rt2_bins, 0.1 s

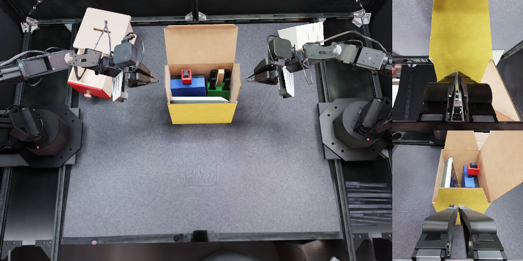R 94 -135 218, 0 82 -58, 100 2 2, 0. L 96 120 217, 0 -82 -58, 100 0 -1, 0. Camera -285 9 1010, 29 0 -96, -2 -100 -1

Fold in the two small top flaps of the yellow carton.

0 128 128 128 128 128 128 253 128 127 128 128 128 128 255
